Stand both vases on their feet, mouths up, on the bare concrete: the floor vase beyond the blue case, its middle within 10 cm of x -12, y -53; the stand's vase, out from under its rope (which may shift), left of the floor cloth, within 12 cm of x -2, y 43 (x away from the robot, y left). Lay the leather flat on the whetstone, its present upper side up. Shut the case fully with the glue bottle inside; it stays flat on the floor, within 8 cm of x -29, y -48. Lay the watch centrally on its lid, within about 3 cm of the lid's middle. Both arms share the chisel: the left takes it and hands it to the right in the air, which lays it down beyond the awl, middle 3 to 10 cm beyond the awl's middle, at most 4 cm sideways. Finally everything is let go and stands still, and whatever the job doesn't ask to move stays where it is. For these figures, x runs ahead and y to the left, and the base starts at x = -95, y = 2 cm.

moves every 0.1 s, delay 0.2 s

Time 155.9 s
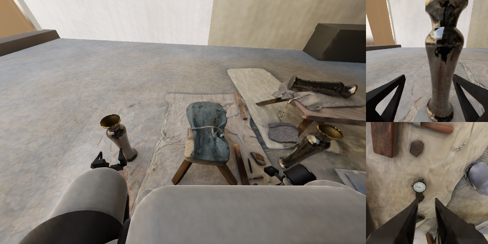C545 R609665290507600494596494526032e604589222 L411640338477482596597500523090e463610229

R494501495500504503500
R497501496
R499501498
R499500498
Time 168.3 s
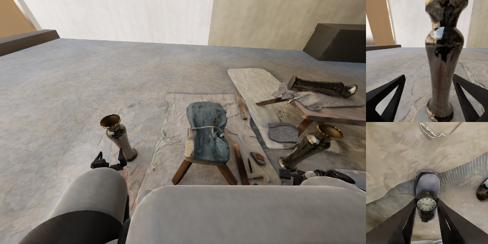C545 R645676304506600497544500590039e617576235 L411640338477482596597500523090e463610229

hold
R501502500500501499516
R501502500500501499516
R500501499500501500510
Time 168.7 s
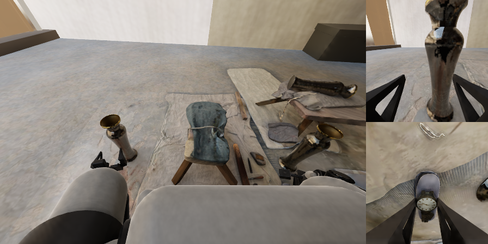C545 R645676304506600497543500590041e617576235 L411640338477482596597500523090e463610229

hold
hold
hold
R501488501
R501477501
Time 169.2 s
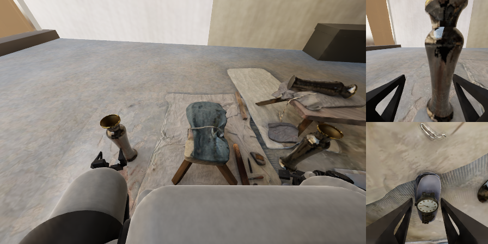C545 R644677304506600497543500590054e617576234 L411640338477482596597500523090e463610229

R495472499499500502500
R491473496498499503500
R483472495499500505500e486513476
R477469498501500507500e482519476
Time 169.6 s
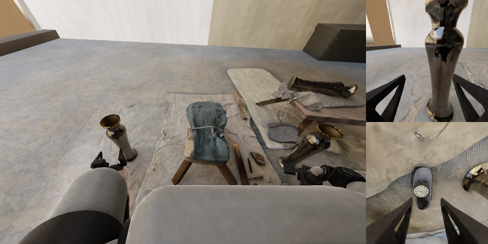C545 R646666307508600500544496590054e616575229 L411640338477482596597500523090e463610229

R479474500502500507500
R484479500501500506500
R489490499500499504500e491510495
R493499498e494509498
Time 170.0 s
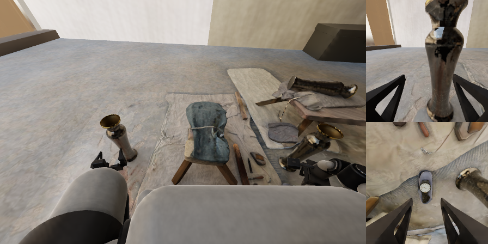C545 R639652307500600503545497589054e611579222 L411640338477482596597500523090e463610229

R495503498
R496501500
R496501500
R496501500
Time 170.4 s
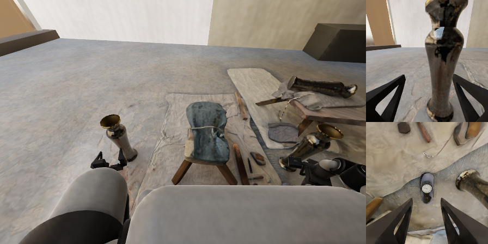C545 R638652307498600504545498589054e609580220 L411640338477482596597500523090e463610229

R496501500
R496501500
R497501500
R498501500
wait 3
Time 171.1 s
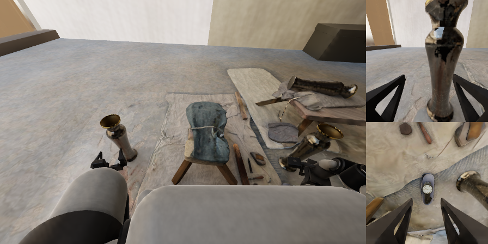C545 R637651307498600503544499590054e609581220 L411640338477482596597500523090e463610229

hold
hold
hold
hold
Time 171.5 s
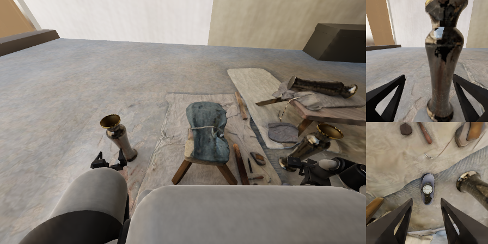C545 R637651307498600503544499590054e609581220 L411640338477482596597500523090e463610229

hold
hold
hold
hold
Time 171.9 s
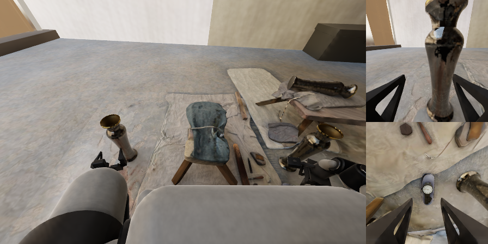C545 R637651307497600503544499590054e609581220 L411640338477482596597500523090e463610229

hold
hold
hold
hold
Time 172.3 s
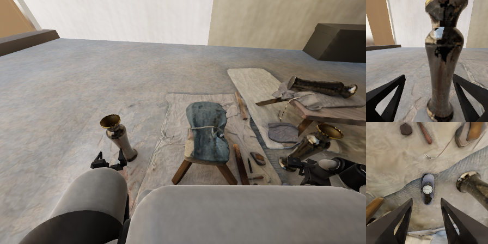C545 R637651307497600503544499590054e609581220 L411640338477482596597500523090e463610229

done
